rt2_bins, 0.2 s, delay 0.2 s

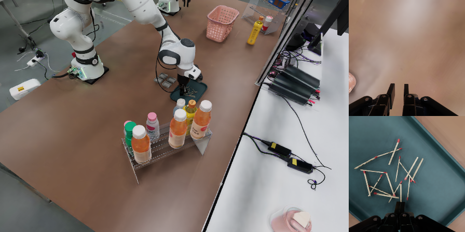R 581 -380 15, 0 0 -100, 68 -74 0, 2. L 320 124 292, 4 -7 -100, -80 -60 1, 18. Camera 888 -1139 884, -24 54 -81, 87 49 6

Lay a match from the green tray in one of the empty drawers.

0 126 129 149 128 129 120 255 128 128 128 128 128 128 203
